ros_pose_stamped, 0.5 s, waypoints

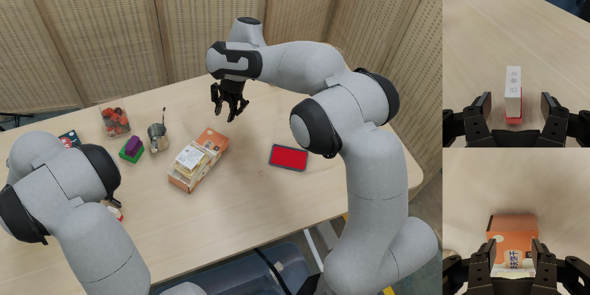R 612 -101 130, -20 27 -94, -81 -59 0, 40. L 426 325 30, -47 -60 -64, -79 62 0, 55. Camera -148 153 1219, 50 -16 -85, -31 -95 0
right_pose: {position: {x: 0.6119, y: -0.1006, z: 0.1301}, orientation: {x: -0.879, y: 0.445, z: 0.153, w: 0.079}}
right_gripper: {position: 0.0396}
left_pose: {position: {x: 0.4261, y: 0.3248, z: 0.0302}, orientation: {x: 0.396, y: -0.815, z: 0.185, w: 0.380}}
left_gripper: {position: 0.0548}

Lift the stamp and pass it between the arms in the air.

right_pose: {position: {x: 0.6125, y: -0.1003, z: 0.1300}, orientation: {x: -0.879, y: 0.445, z: 0.154, w: 0.077}}
left_pose: {position: {x: 0.4284, y: 0.3258, z: 0.0244}, orientation: {x: 0.393, y: -0.816, z: 0.183, w: 0.384}}
left_gripper: {position: 0.0003}
